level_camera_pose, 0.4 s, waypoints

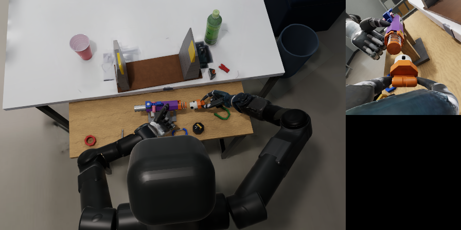R 115 1175 455, -95 25 -20, -2 58 82, 31, tips -20 94 157, -25 148 172, -25 101 110, -42 106 103, -57 111 98. L -37 1154 435, 44 0 90, -5 100 2, 41, tips 7 89 166, 4 142 182, 26 102 112, 42 102 104, 58 110 101. Camera 1219, -1 95 33, 100 1 0
R529794364405525480498558582031t500500500i500500500m500500500r500500500l500500500 L491789359544500590495600502041t500500500i500500500m500500500r500500500l500500500

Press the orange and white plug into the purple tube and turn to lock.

R525789362401510486497567574000 L491789359543500590495600502000
